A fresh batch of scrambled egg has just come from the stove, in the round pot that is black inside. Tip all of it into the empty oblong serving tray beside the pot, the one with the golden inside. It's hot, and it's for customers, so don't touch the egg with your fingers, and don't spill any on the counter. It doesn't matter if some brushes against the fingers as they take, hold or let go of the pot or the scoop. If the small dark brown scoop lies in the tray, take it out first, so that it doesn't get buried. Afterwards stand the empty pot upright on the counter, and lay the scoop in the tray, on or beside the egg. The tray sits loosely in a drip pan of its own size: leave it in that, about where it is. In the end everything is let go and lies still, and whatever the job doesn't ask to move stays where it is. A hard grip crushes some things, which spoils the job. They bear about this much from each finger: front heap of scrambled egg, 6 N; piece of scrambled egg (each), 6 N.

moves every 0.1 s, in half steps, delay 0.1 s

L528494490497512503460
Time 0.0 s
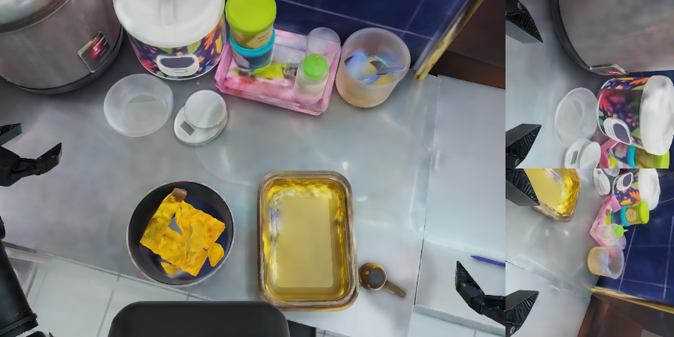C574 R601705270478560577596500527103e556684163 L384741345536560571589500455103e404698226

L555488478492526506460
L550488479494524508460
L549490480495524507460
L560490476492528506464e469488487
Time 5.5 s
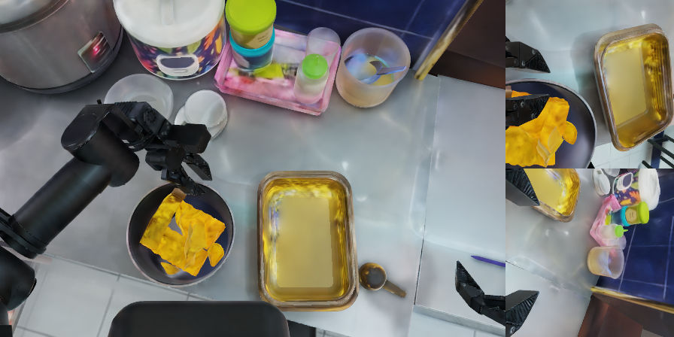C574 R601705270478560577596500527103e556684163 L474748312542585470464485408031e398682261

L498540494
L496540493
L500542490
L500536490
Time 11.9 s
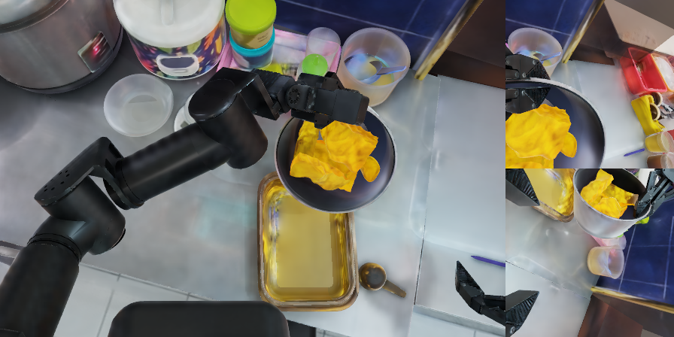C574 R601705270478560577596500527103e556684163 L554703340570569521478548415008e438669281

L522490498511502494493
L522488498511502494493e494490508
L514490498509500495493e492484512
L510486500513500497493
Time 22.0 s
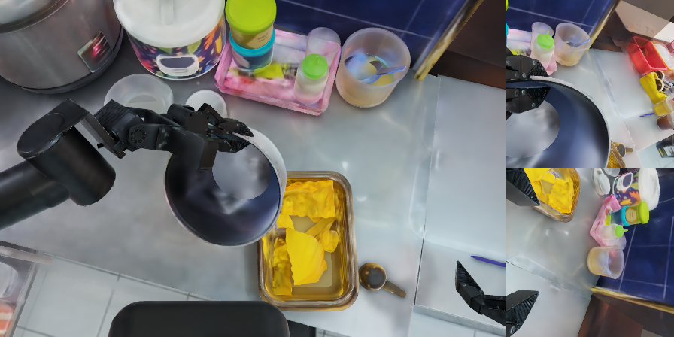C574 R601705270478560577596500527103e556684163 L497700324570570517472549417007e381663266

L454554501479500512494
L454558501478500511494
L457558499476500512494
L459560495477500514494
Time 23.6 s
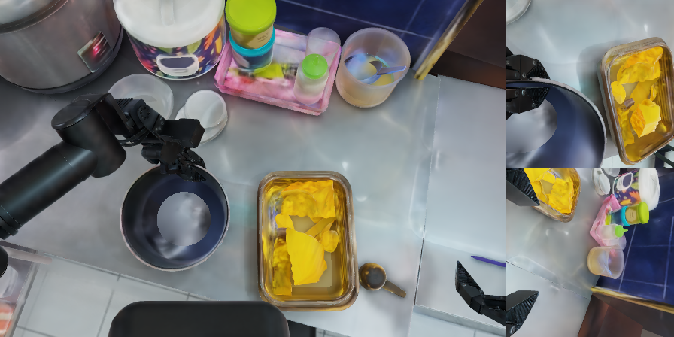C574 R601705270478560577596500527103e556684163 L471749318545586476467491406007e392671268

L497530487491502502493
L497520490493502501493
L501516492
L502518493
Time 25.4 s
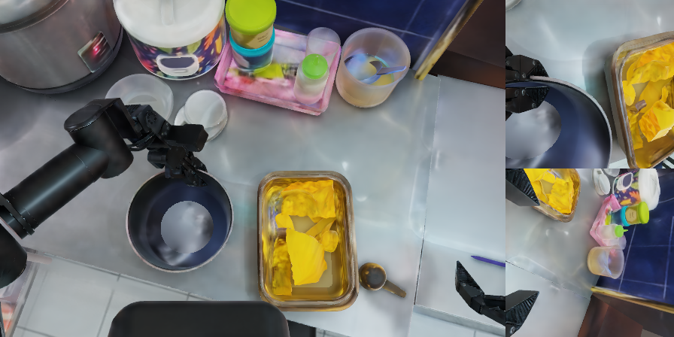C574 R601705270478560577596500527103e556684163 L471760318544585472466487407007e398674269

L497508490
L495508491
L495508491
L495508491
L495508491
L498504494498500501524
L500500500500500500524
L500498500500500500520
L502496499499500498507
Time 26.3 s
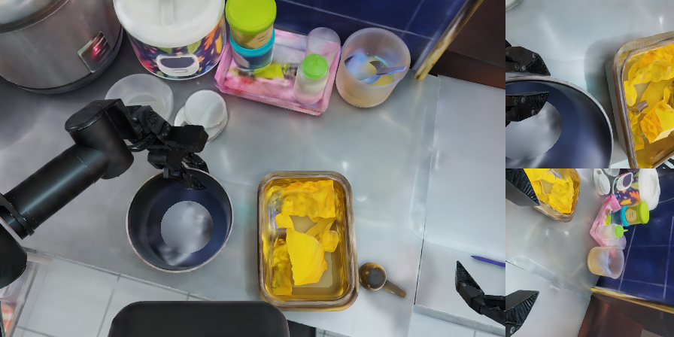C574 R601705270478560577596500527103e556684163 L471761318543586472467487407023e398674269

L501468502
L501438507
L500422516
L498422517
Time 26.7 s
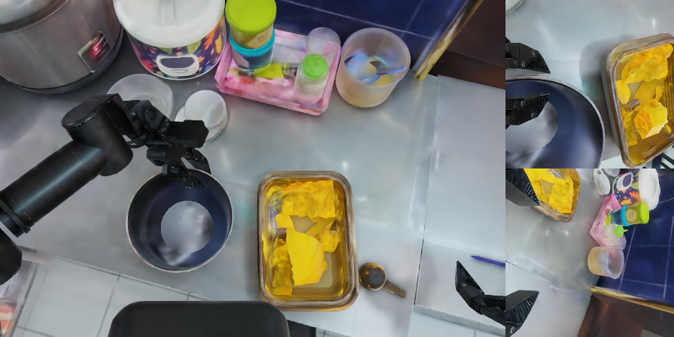C574 R601705270478560577596500527103e556684163 L472754318544585472467486407029e396672270

L493424514498500501500
L489422515
L474430519
L460436520
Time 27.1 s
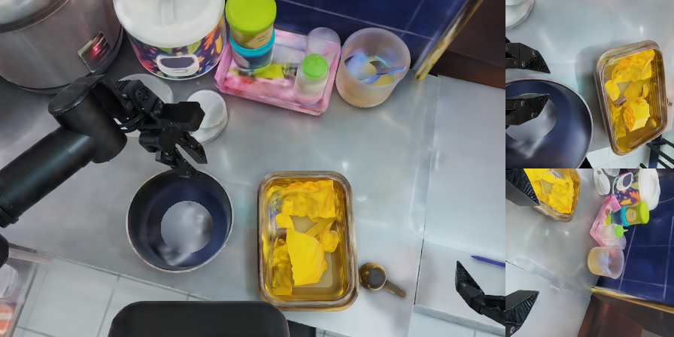C574 R601705270478560577596500527103e556684163 L471739321543586471467485407029e393668272

L469464513
L489484506e497502497
L500496497e503506497
L503498495
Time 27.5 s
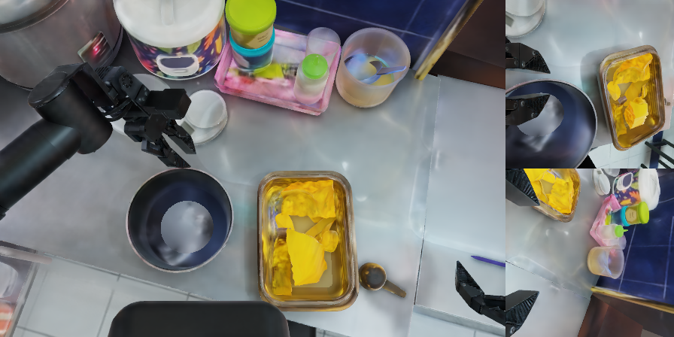C574 R601705270478560577596500527103e556684163 L466733324543586472467486406029e390665272

L501498494
L501498494
hold
hold
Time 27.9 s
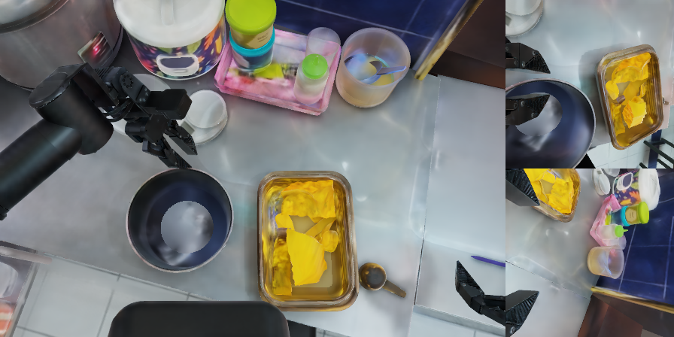C574 R601705270478560577596500527103e557683163 L466733323543586471467485407029e390665272

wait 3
R497510503497496497500e509496498
R488540507485484489500e535482492
R472580507472466479500e567464486
R453616497464452473500e588448484
R440646472457442470500e596436488
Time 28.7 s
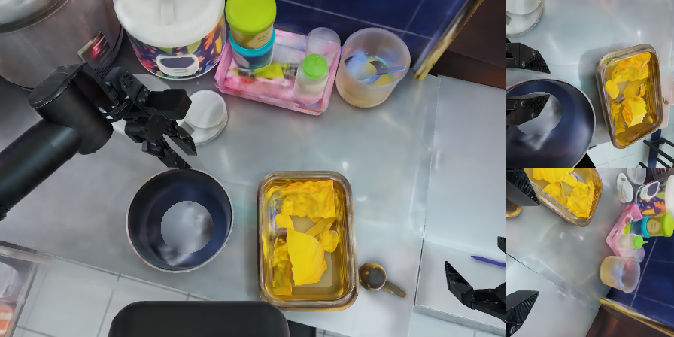C574 R598716272475571565590493543103e565679162 L466733323543586471467485407029e390665272

R432658440451436473500e597430498
R433648416454438476500e588434505
R446620410462448482500e567444509
R465576430475466492500e540464508
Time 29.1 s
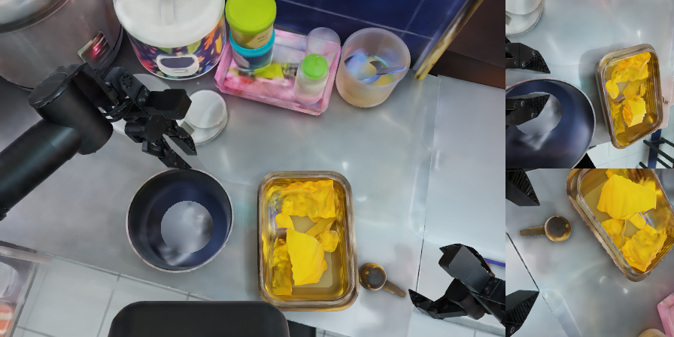C574 R587744261472591529563495577103e582667161 L466733323543586471467485407029e390665272

R486532467489486496500e517484504
R497508490
hold
hold
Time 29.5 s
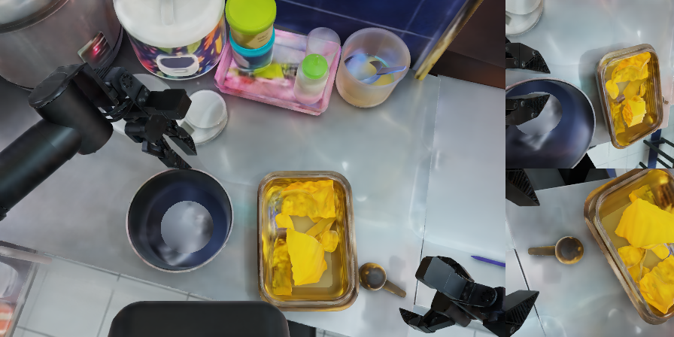C574 R584751254472594519555500584103e586663162 L466733323543586471467485407029e390665272

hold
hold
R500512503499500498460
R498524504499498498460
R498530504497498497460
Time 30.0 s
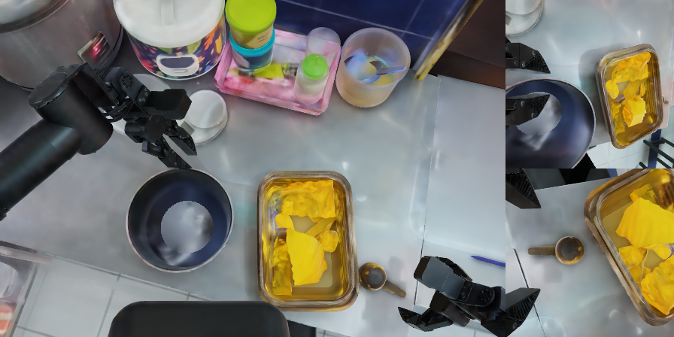C574 R584752254472594518554500584090e587664162 L466733323543586471467485407029e390665272

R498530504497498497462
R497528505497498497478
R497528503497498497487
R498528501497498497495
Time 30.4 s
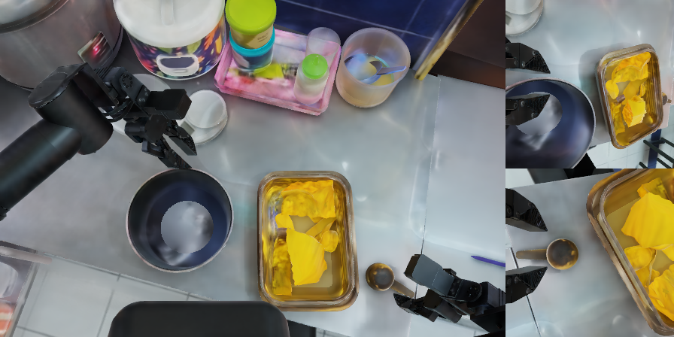C574 R583758255474595516553500585047e588665165 L466733323543586471467485407029e390665272

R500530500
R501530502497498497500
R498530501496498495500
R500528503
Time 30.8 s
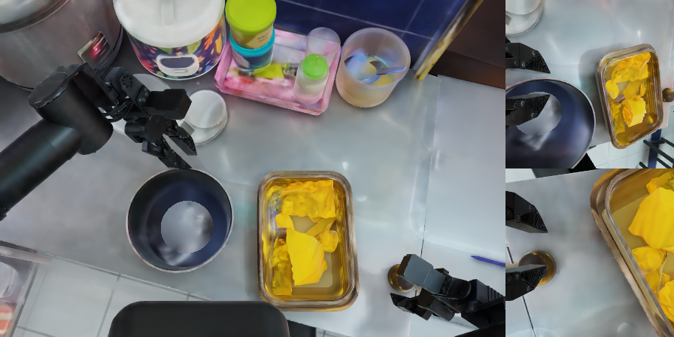C574 R583764255476596514552500585044e589667167 L466733323543586471467485407029e390665272

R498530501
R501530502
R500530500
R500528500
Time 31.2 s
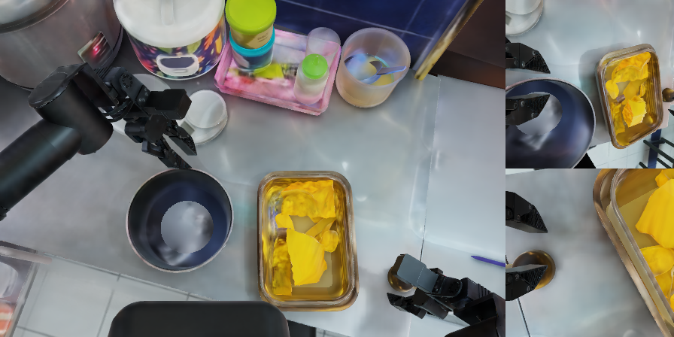C574 R583769255477597513552500585044e589669170 L466733323543586471467485407029e390665272

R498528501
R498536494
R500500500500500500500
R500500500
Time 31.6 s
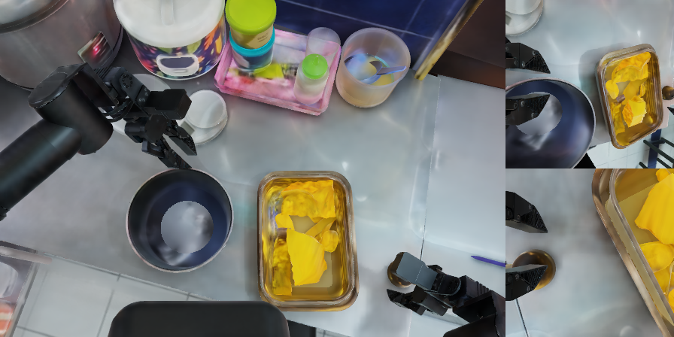C574 R583770257478596515551498586044e589670171 L466733323543586471467485407029e390665272

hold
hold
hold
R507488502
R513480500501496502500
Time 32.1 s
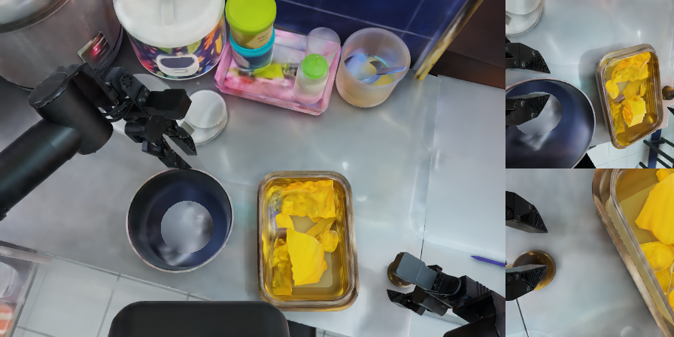C574 R584770257478596515551498586044e589669171 L466733323543586471467485407029e390665272

R518476500
R514484498
R516490500498498501500
R520492499500496503500
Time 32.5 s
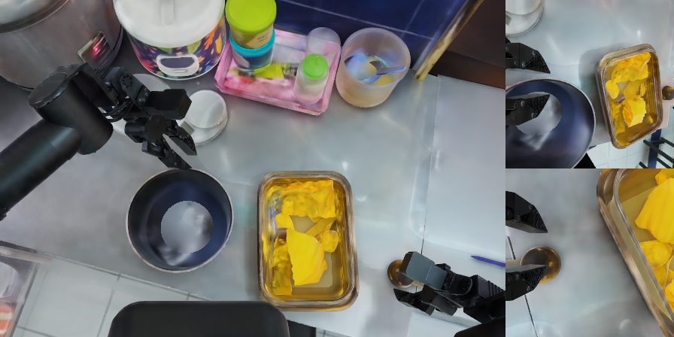C574 R586767257477596515550498587044e590668170 L466733323543586471467485407029e390665272

R530494501
R526496500500498500500
R523498499
R520498499498498501500
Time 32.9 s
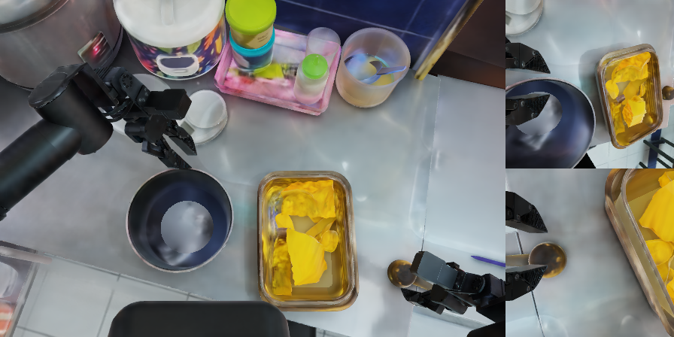C574 R590765258475596515548499588044e592666171 L466733323543586471467485407029e390665272

R520498499
R520498502501498502500
R516500500
R516500500
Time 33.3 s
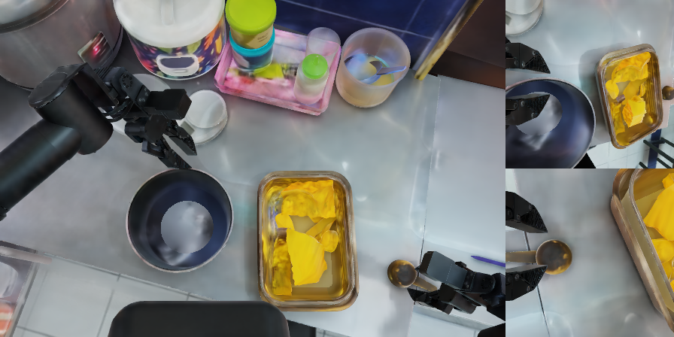C574 R594765258474595514546499589044e593665172 L466733323543586471467485407029e390665272

R513500500
R513500500500498500500
R511500501
R511500501
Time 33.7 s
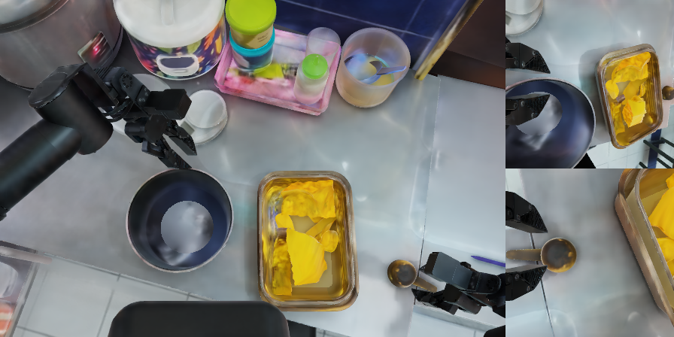C574 R595765257473595514546499589044e594665173 L466733323543586471467485407029e390665272

R508500501
R510500500498498501500
R508500501
R511500501
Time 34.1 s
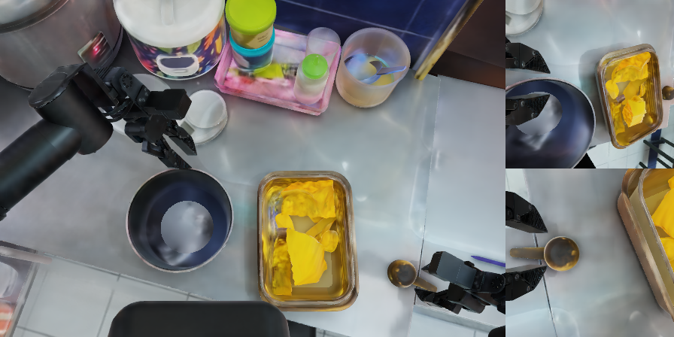C574 R597764258473595514545500589044e595665174 L466733323543586471467485407029e390665272

R507500499
R510500500
R508500501
R508500501501498502500
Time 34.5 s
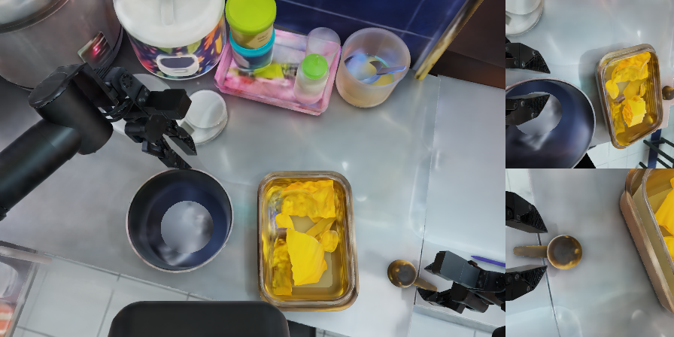C574 R599765258473595513545500590044e595665175 L466733323543586471467485407029e390665272

R508500501
R508500501
hold
hold
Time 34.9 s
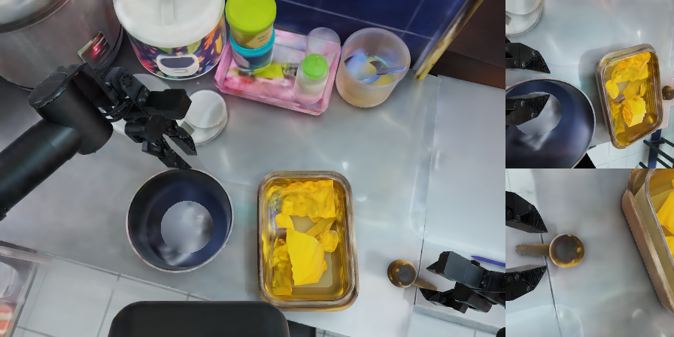C574 R600765258472595514544500590044e596664175 L466733323543586471467485407029e390665272

hold
R506512498494502489493
R511524494489502481493
R503526497491500479494
R498516501494500487500
R497516503494500487500
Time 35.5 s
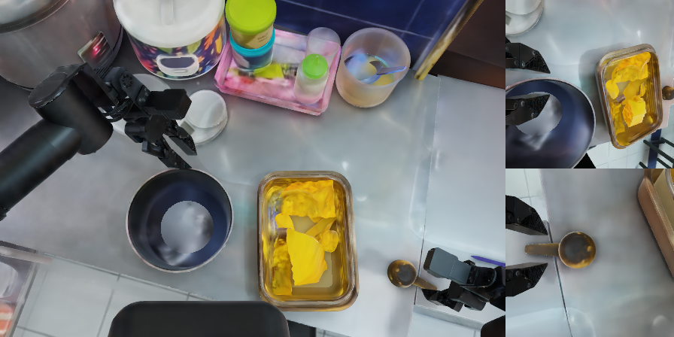C574 R603768256483598508545500589038e596665177 L466733323543586471467485407029e390665272

R503524500492502481500
R497528500491502479500
R494518502493500488500
R492516506496498495500
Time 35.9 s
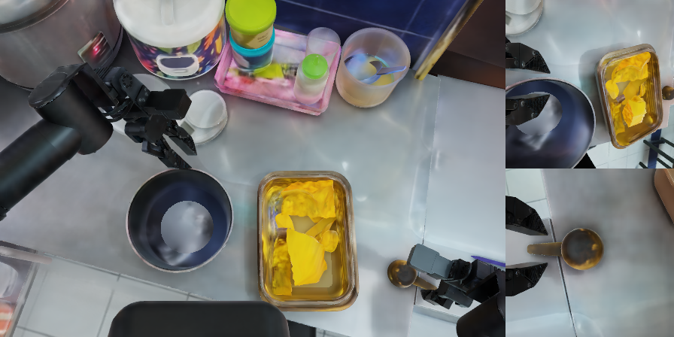C574 R603773256497600502547500588037e596668180 L466733323543586471467485407029e390665272

R500520503498500494500
R500522500
R497520500
R498516501
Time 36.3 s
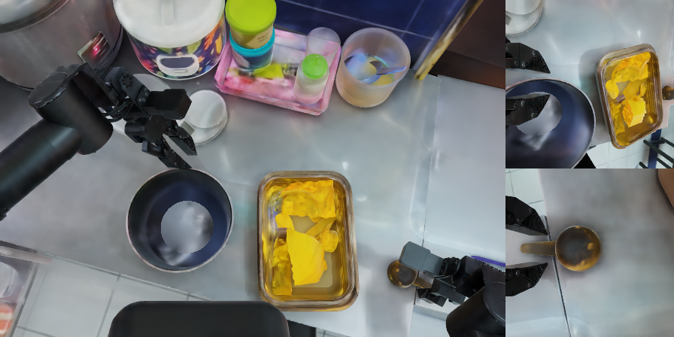C574 R603777256500600500546500589037e596670182 L466733323543586471467485407029e390665272

R497514500
R497510500
R497506500
R498504501500500500477
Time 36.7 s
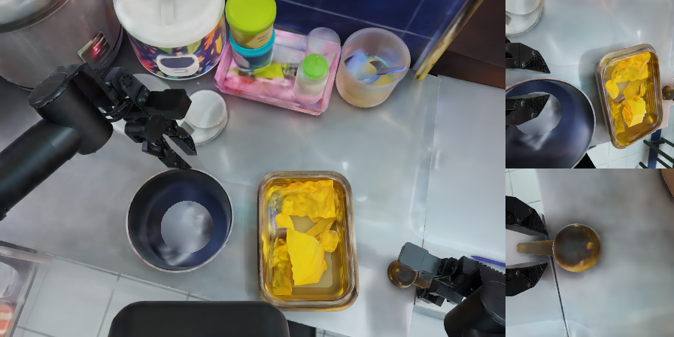C574 R603779256500600500547500589037e595671183 L466733323543586471467485407029e390665272

R500502500500500500477
R499502498500500500483
R499502498500500500494
R499502498500500500494
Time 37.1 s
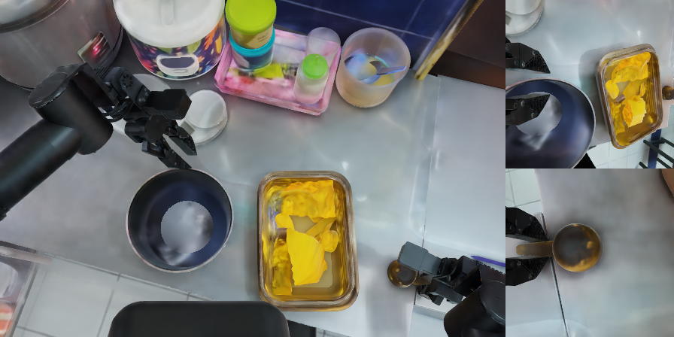C574 R603779257500600500546500589020e595671183 L466733323543586471467485407029e390665272

R499502498500500500494
R499502498500500500504
hold
R499494498
R499486498
R500474500
R501468502501500502500
R503468503
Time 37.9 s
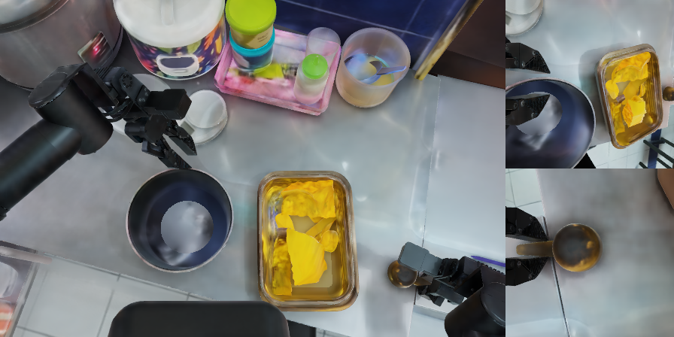C574 R603777256500600500547500589020e595670182 L466733323543586471467485407029e390665272

R503468500
R501468502501500502500
R500468503
R501468502501500502500
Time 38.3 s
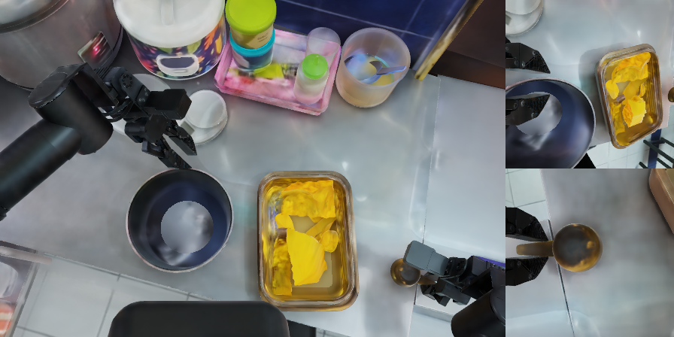C574 R603770257498600501547500588020e597667180 L466733323543586471467485407029e390665272

R498468501
R500468500501500502500
R500470503
R500470503500498503500
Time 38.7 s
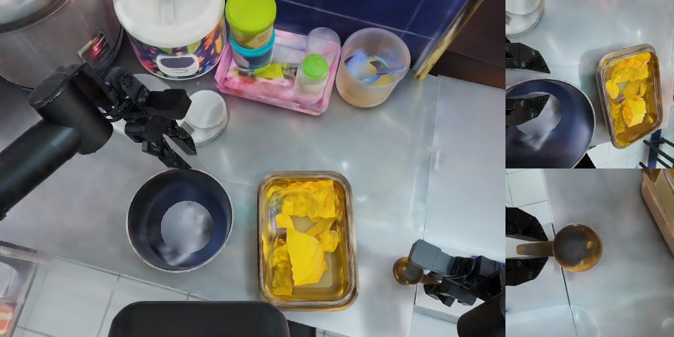C574 R602765257497600502547500588020e597665178 L466733323543586471467485407029e390665272

R497468503
R498466504501500502500
R500480503
R501492502
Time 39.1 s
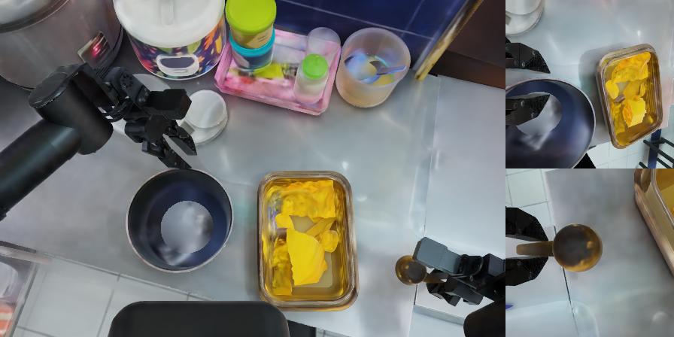C574 R602758257495600502547500588020e598663177 L466733323543586471467485407029e390665272

hold
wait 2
R484496516503500503500e502502506
R448490551509500508500e506508523
R406478593517500512500e513516547
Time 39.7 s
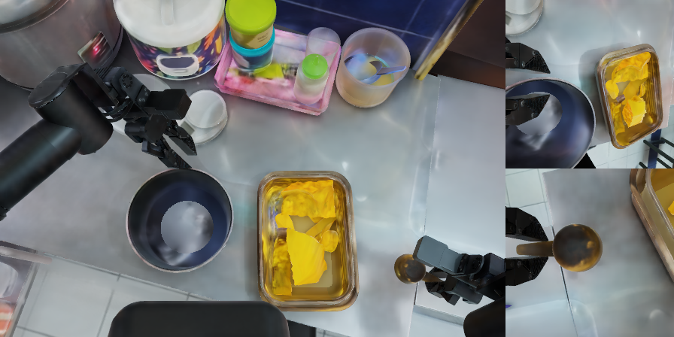C574 R599758259493600504548500588020e598663178 L466733323543586471467485407029e390665272

R374464615521500516500e518518566
R358452610520498517500e521514579
R363448585514496514500e522506583
R380450556508496509500e521498579
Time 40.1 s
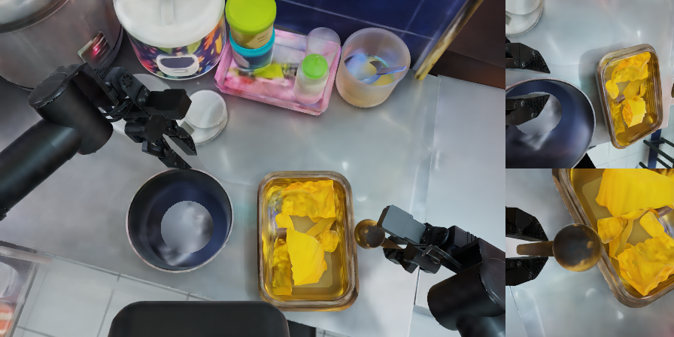C574 R578753277483597515550495587020e601666188 L466733323543586471467485407029e390665272

R408458530503496503500e519492570
R439468511e515488555
R467480504500496497500e510490534
R491490502e504496515
